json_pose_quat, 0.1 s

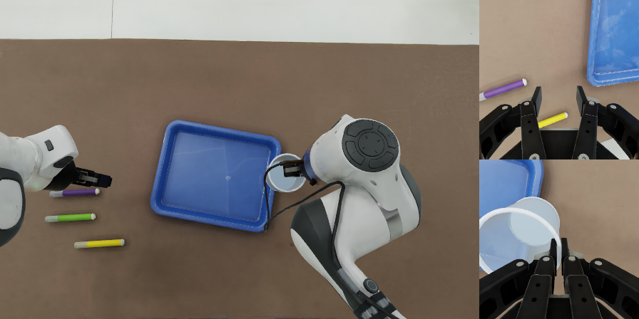R 525 -154 147, 1 2 -100, 9 -100 -1, 7. L 505 328 140, -5 -23 -97, -20 -95 23, 50. Camera 444 12 865, 15 -2 -99, 0 -100 2
{"right": {"position": [0.525, -0.154, 0.147], "rotation": [0.007, -0.999, -0.046, -0.008], "gripper": 0.007}, "left": {"position": [0.505, 0.328, 0.140], "rotation": [0.117, 0.988, -0.104, -0.012], "gripper": 0.050}}

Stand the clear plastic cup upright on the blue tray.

{"right": {"position": [0.530, -0.067, 0.154], "rotation": [-0.001, -1.000, -0.029, 0.001], "gripper": 0.000}, "left": {"rotation": [0.116, 0.988, -0.104, -0.012]}}
